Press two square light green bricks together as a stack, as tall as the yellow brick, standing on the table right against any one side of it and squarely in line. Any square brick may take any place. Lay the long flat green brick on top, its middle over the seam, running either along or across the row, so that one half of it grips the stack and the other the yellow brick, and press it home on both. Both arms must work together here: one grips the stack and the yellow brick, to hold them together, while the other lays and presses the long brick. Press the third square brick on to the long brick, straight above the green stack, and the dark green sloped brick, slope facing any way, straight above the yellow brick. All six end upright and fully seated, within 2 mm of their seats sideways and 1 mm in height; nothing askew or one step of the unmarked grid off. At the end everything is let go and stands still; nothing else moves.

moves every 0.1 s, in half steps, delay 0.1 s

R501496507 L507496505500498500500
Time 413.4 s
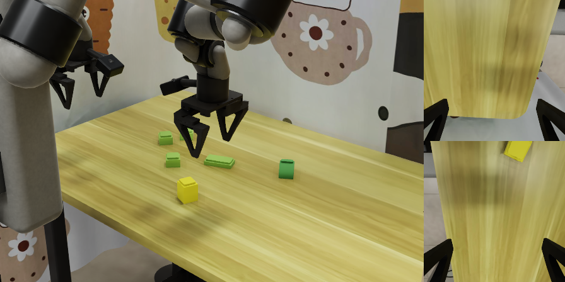C524 R501630529498600501562501578089e513543453 L433630587498600500439499421089e358542580

R501492517500498500500 L516490513500496497500
R502500540500492500467 L537498529501488494467
R504508564500490497467 L552510540499482496467
R504508564502490496480e510510559 L550518532497484497480e546528524
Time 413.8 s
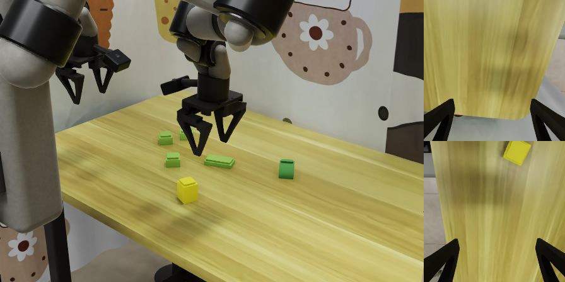C524 R501631532496600499561503579066e514544456 L438629591500600500444500417066e361544581

R499510565503490497500e507508559 L553520526498484494500e546528521
R502516568503488497500 L556520537499482493500
R500522575502486499500 L565518547501482492500
R495516553500490500500 L543520524499488496500
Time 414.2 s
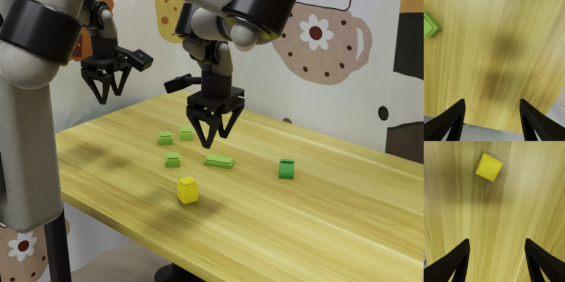C524 R503634545498600500556501583055e516548468 L448633599504600499455501411055e370551585

R498516554502490499500 L542524520497486497500
R501520564502490499500 L552524532498482494500
R500526572502488499500 L563524544499480493500
R492518553500490500500 L545520523499488496500
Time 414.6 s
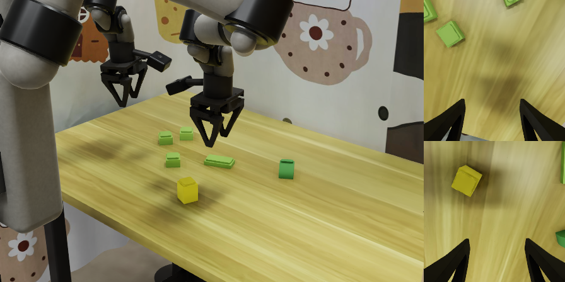C524 R504638555499600500551501586055e516553477 L457638606507600498466501406055e378559587

R494518552500490500500 L546520524499488496500
R500522562502490499500 L553522536499484493500
R501526574502490499500 L559524547499480493500
R491518555500490500500 L544518526499486496500
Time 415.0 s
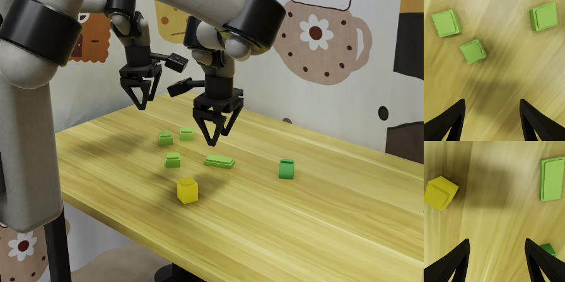C524 R504643566499600500545501589055e514558486 L466642613510599498477500403055e387566588

R492518553500490500500 L546518524499486496500
R496520561500490500500 L555520535501484494500
R501524567502490499500 L557524541501482494500
R489518553500490500500 L548518523501488494500
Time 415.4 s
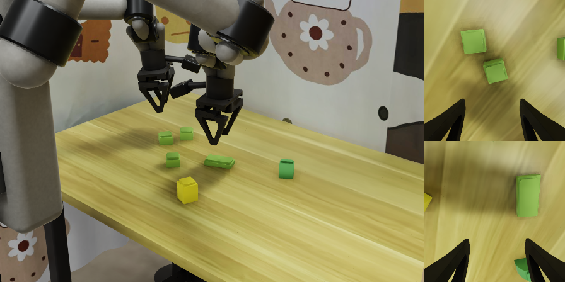C524 R505647576499600499541501591055e512562495 L473646619512599498488499401055e396571587

R491518539500492500500 L542518517501492494500
R495518532 L535518518502494496500
R497518528 L528518518500494497500
R495514525500496500500 L526514512500496497500
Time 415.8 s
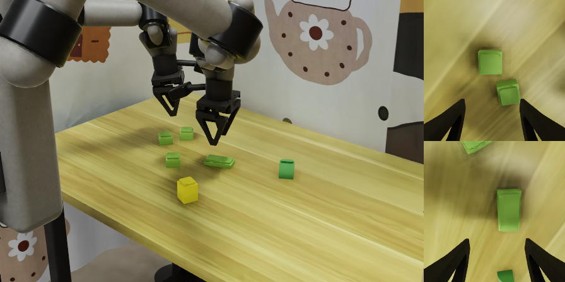C524 R505651584499600499537501593055e508566502 L480651623515599498497499400055e406575584

R494510521 L522508511
R496508517 L519506508502498496500
R497506513500498497500 L515504509
R498506510 L509506508
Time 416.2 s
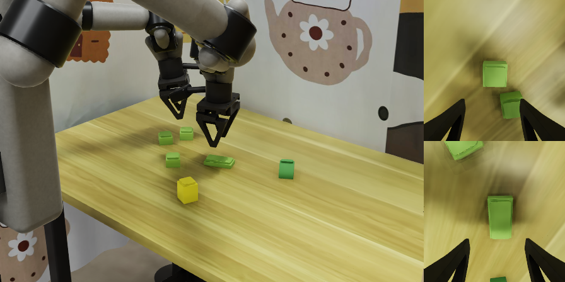C524 R505654587499600499535501594055e506568505 L484653625516599498500498400055e410576583

R496506508 L507508505
R497510505 L507508505
R498510507 L508510506
R499506508 L506508508502500499500
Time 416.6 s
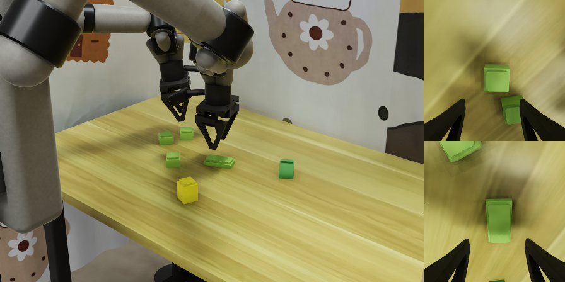C524 R504656588499600499535502594055e505569506 L484655625516599498500498400055e411576582

R499500508 L505502503
R498498507 L505498503
R498498507 L504498505
R498498507 L504498505
R499498506 L505496503
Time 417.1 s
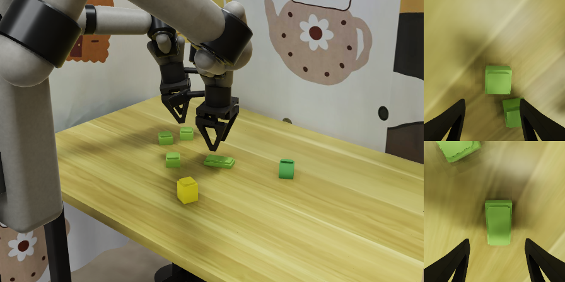C524 R504656588499600499535502594055e504570507 L484656626516599498500498400055e412577582

L503496503
L503498503
hold
hold
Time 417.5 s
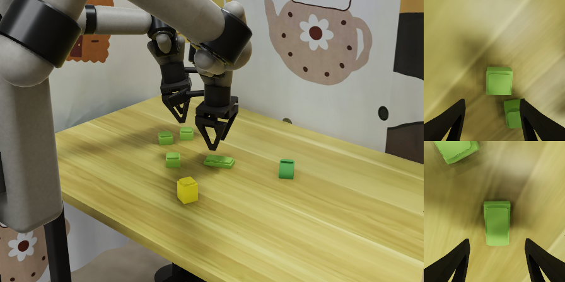C524 R504656589500600499534501594055e504570507 L485656626517599499500499400055e412577582

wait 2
R502516499 L506508495
R503532497 L514518491500502500500
R501528494 L517534486
R496514495 L514548483500504500500
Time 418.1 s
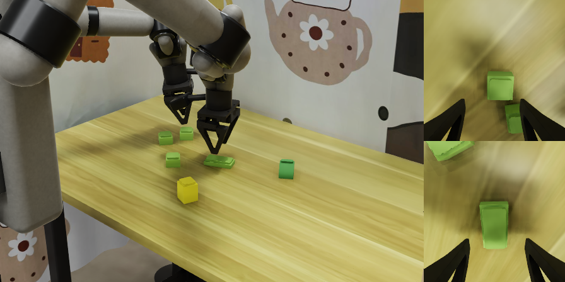C524 R505660588500600499535501594055e503571507 L487657626517599500499500400055e414577581

R497522500501500502492 L507550486498502501492
R500542500501500502492 L502544490498502501492
R499542496498502501495 L502526496497500500495
R495530494 L502516496
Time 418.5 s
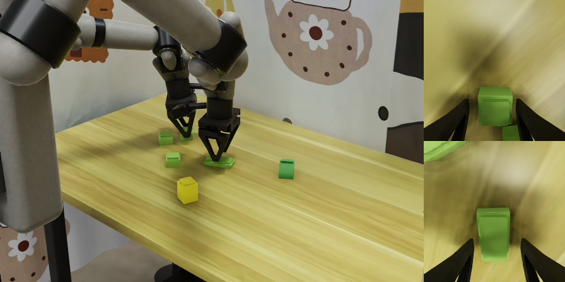C524 R506665588500600500535500594046e502574508 L488665624516599499498500400047e418580578

R494508502500498500460 L501508494500500500460
R494498505503498500460 L501506494500502500460
R500500500500500500468 L499504496498500501467
R499500498500500500471 L499504496498500501470
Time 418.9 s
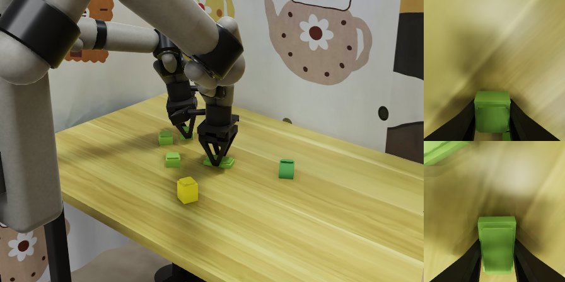C524 R505667588500600500535500594030e501576509 L488666624517599500498500400031e419580577

R500500497498500501471 L497504497500500500470
R500502497498500501471 L497504497500500500470
R499492498 L496494495
R500482497 L495482494498502501490
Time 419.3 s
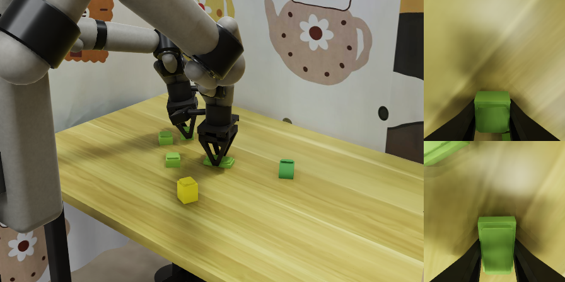C524 R505667588500600500535500594030e501575508 L489666624517599500497500400031e418580578

R505468488500498500490 L494472489498512501490
R513460479499494498490 L491466486500520500490
R531464456497488497490 L491468479502530499490
R537474438496484498490 L488476476502536499490
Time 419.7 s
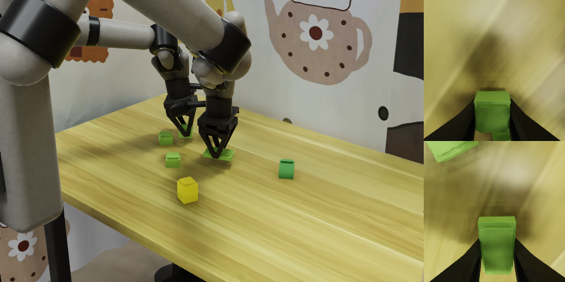C524 R505661587499600502532499595030e505572504 L488663620517599497486500401031e413579580

R541482424496482501490 L487484472500538500490
R544482425497482500490 L487484472500536500490
R530488452499490498490 L496484485502522499490
R528488456499490498490 L496484485502524499490
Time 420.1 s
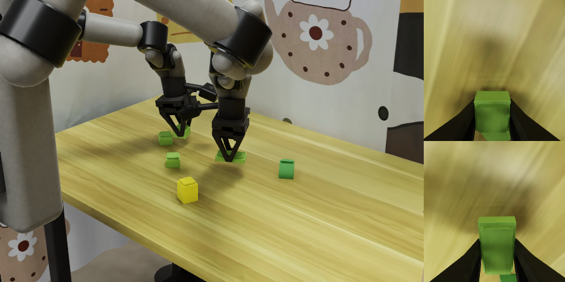C524 R512658574499600500521501598030e511566494 L485661614516599493463500407031e406577583

R526484450500482500490 L492484475502534499490
R522486458500486500490 L493486482501524502490
R536486452500490497490 L493484488503522500490
R531484446500484500490 L493482479502532499490
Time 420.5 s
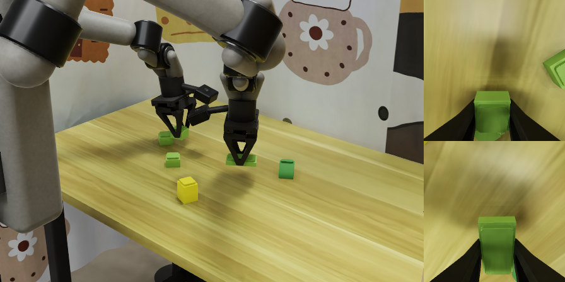C524 R516656567499600500512501599030e514562487 L484659609514598490449499414031e402574584

R522488458500488500490 L495486481500524500490
R534488454500490497490 L493488485503524500490
R529484445499482498490 L494484477503532500490
R522486458499486498490 L495486481500524500490
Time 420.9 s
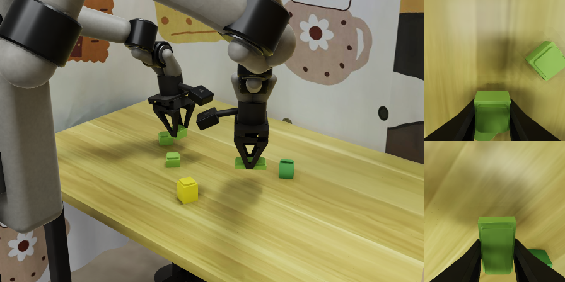C524 R521653557498600500501500600030e516557480 L483657605513598488432500427031e399571585

R536486455500490497490 L494484484502524499490
R532484448502484499490 L492482478503532500490
R526488456499488498490 L495486481503524500490
R531486453497488497490 L496486483502524499490
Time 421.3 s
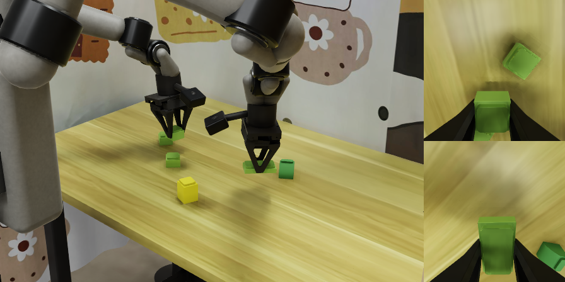C524 R526651548498600500492500600030e516552473 L482656599510598486420500441031e397569586

R528484449502482499490 L494486477502534499490
R524488457502488499490 L493488482501524502490
R533488449499490498490 L495488481503524500490
R529484445499482498490 L492484475502532499490
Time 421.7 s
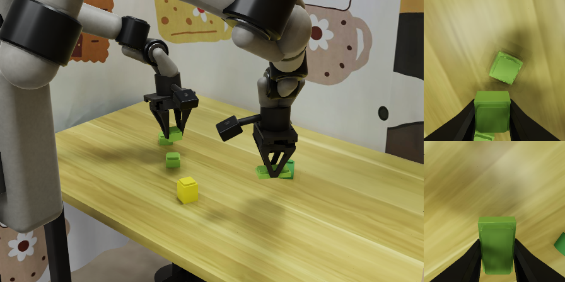C524 R531649540499600500484500599030e516548468 L481654595508598484411500454031e396567586

R525486458499488498490 L493488479500526500490
R533486452499490498490 L494488484503524500490
R528486449500484500490 L492486478503532500490
R525486458502488499490 L493488479500524500490
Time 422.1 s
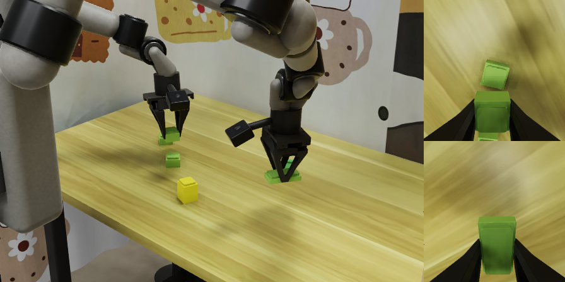C524 R535646531498600500472500596030e515545463 L479653590505598484403501474031e395565587

R531486459500492497490 L496490485500518500490
R522486464500488500490 L495494488503520500490
R522486464499488498490 L496496485503520500490
R521490475 L498494491502512499490
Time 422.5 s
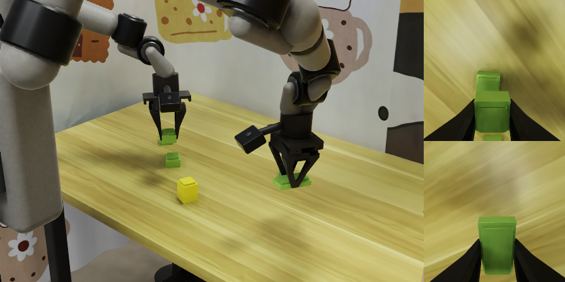C524 R539645522498600499464500593030e515543460 L478652587503599483401501488031e394564587

R516490484502496499490 L501498494500508500490
R511490485503494500490 L499500496500508500490
R513492487 L500502497
R511494491 L502506499
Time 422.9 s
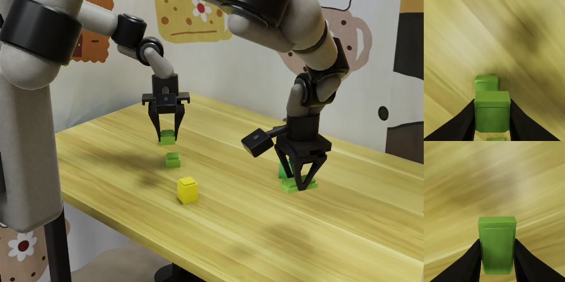C524 R541644519498600499460500592030e514541458 L478652586502598483400501493031e394564587

R506494501 L504510499
R504494502 L504512499
R504494502 L506512498
R504496502 L506512498
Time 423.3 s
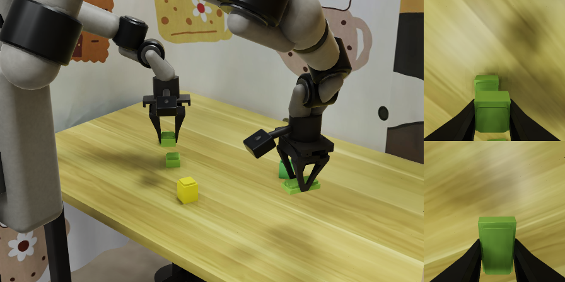C524 R541644518498600499460500592030e514541458 L478654586502599483400501494031e395565587

R504496502 L507510499
R503496500 L507508499
L506504498
L503500497
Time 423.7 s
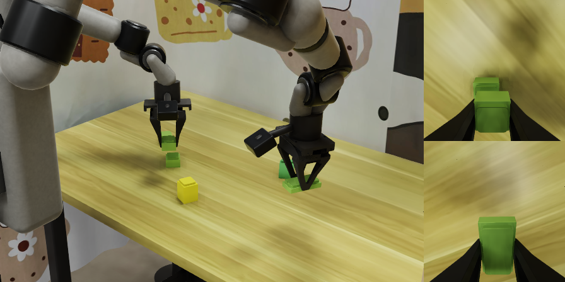C524 R542643518499600500460500592030e514541458 L478656586501599483400500494031e396566586

L504496499
L504498499
L504498499
L503498497
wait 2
L502504499504500499490
L503510497508500501490
L505514496506500501490
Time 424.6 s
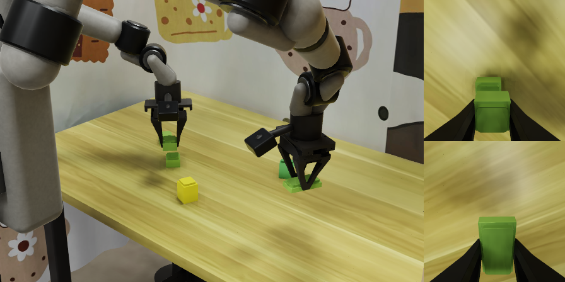C524 R542643518499600500460500592030e514541457 L479656586501599485400501495031e397566586

L506514498
L506514501
L503516503
L503512500
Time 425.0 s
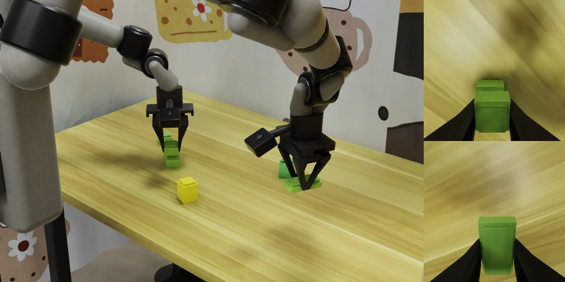C524 R542643518499600500460500592030e514541457 L480659586501599487400500495031e398568586

L504506499
L503504500
L503504500
L502506499
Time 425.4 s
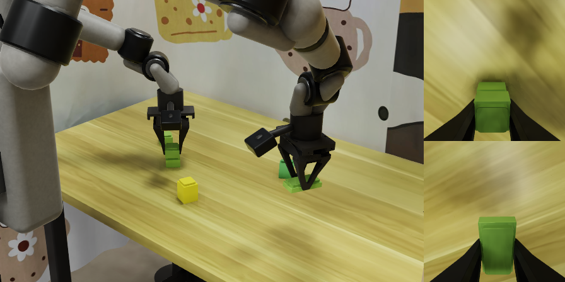C524 R542643518499600500460500592030e514541457 L480660586501599487400500495031e399569585

L502506499
L500508500
L497510500
L493514498
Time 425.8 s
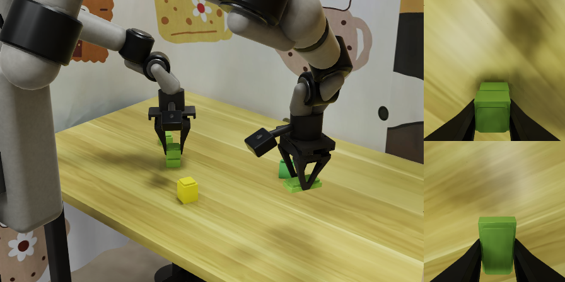C524 R542643518499600500460500592030e514541457 L481661586502599487400501495031e399569585

L490516498500500503490
L487520497
L486522496498498507490
L485522497498498507490
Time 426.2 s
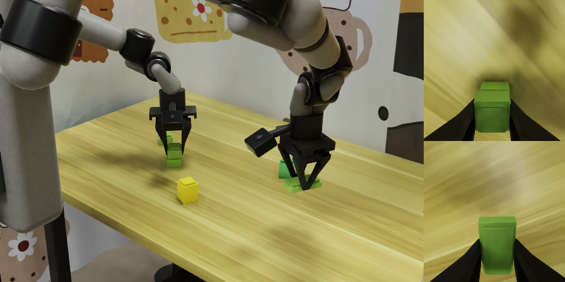C524 R542643518499600500460500592030e514541457 L482661587502599487400501495031e400569585

L483520496
L484520493
L484520493
L484520493
L484520493
L484520493
L484520493
L492506496498500501490
L500492500500500500490
L495478497
L487464497
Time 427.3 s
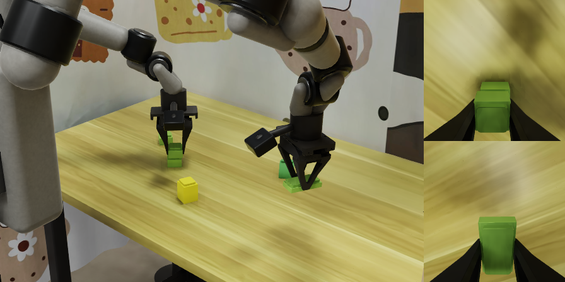C524 R542643518499600500460500592030e514541457 L482660586501599487400501496031e400569585

L479454497
L472450500
L480476504
L492502509
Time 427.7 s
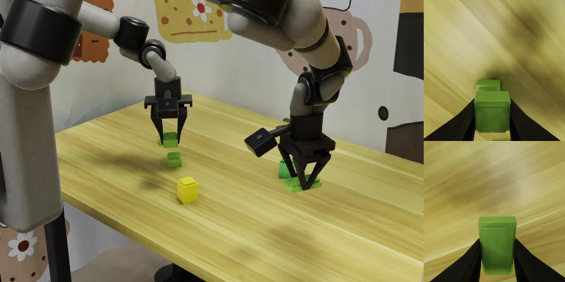C524 R542643518499600500460500592030e514541457 L480653584503599486400502496031e396564587

L498514507
L503512500
L503512497
L503512500
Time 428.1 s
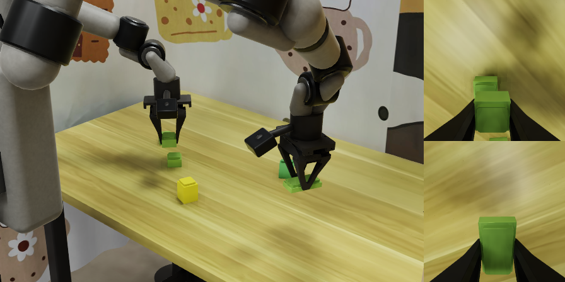C524 R542643518499600500460500592030e514541457 L479653586502599487400501495031e396564587

L501510502
L501506502
hold
hold
